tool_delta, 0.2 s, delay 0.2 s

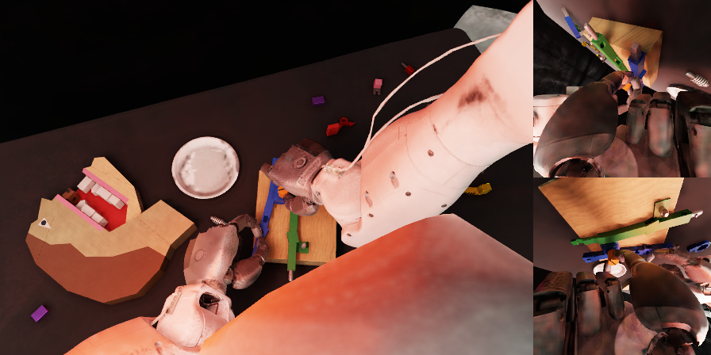R 31 716 256, -7 99 10, 39 12 -91, 15, tips -48 -82 194, -48 -107 196, -28 -77 96, -8 -81 89, 9 -88 81. L -7 736 180, 59 70 39, -54 0 84, 0, tips -46 89 187, -45 95 187, -29 79 95, -10 81 92, 9 87 82. Camera 801, 0 93 37, 100 0 0

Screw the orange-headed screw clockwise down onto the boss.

R501500501500501501513t500501500i500500500m500500500 L502499501500501499500t500500500
